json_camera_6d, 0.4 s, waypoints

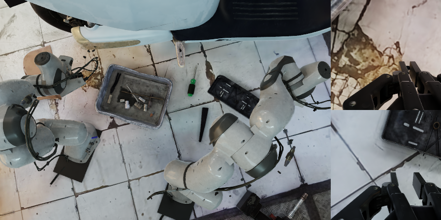R 537 -108 1217, -15 12 98, -95 -30 -11, 30. L -484 -137 1320, 7 22 97, -86 50 -5, 12. Camera 1338, -3 -14 -99
{"right": {"position": [0.537, -0.108, 1.217], "rotation": [-0.277, 0.948, -0.155, -0.949, -0.295, -0.112], "gripper": 0.030}, "left": {"position": [-0.484, -0.137, 1.320], "rotation": [0.502, 0.835, -0.226, -0.862, 0.504, -0.054], "gripper": 0.012}}

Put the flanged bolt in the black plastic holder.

{"right": {"position": [0.537, -0.108, 1.217], "rotation": [-0.277, 0.948, -0.157, -0.949, -0.295, -0.113], "gripper": 0.031}, "left": {"position": [-0.344, -0.102, 1.254], "rotation": [0.557, 0.748, -0.361, -0.816, 0.575, -0.067], "gripper": 0.000}}
